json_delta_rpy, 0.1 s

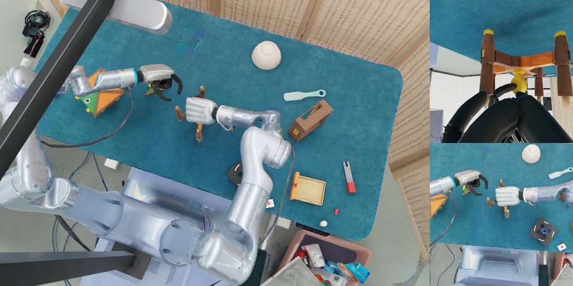R 422 8 118, 16 6 -98, -32 95 0, 15, tips -19 92 112, -40 105 142, -39 76 93, -50 75 74, -64 75 60. L 437 110 141, -39 -74 -54, 89 -46 -2, 32, tips 12 93 122, 34 117 149, 30 72 85, 43 78 70, 57 75 56. Camera 7 -193 1224, 28 10 -95, 34 -94 0

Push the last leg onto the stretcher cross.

{"right": {"grip": 0.00}, "left": {"position": {"x": 11.7, "y": -3.3, "z": 1.3}, "rotation": {"roll": 0.7, "pitch": -0.4, "yaw": 0.0}, "grip": 0.35}}
